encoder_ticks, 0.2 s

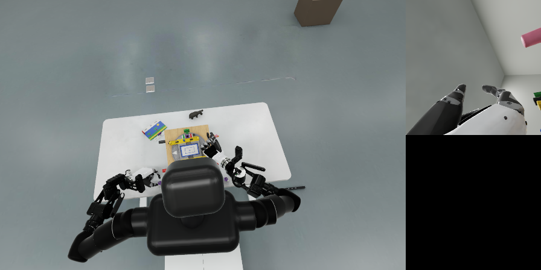R joints 16 -29 44 121 50 -17 23, 417 -99 229, 79 21 58, 42 49 -76, 25, tips -3 143 198, -3 171 212, -20 118 166, -41 123 160, -62 131 156. L joints 21 43 -90 -114 105 -35 -11, 249 194 38, -24 -67 -70, 95 -33 -1, 30, tips 13 118 201, 14 168 216, 27 115 170, 49 119 164, 70 124 158. Camera -108 -35 1151, 49 -3 -87, -8 -100 -1
2233,1720,2547,3428,2618,1855,2308,25,-3,143,198,-3,171,212,-20,118,166,-41,123,160,-62,131,156,2284,2539,1029,748,3247,1648,1919,30,13,118,201,14,168,216,27,115,170,49,119,164,70,124,158

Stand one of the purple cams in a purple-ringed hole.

2233,1720,2547,3428,2618,1854,2308,30,-3,144,197,-3,171,212,-19,118,166,-41,123,160,-62,131,156,2283,2543,1043,747,3227,1649,1928,35,13,119,201,14,167,216,27,115,170,49,119,164,70,124,158
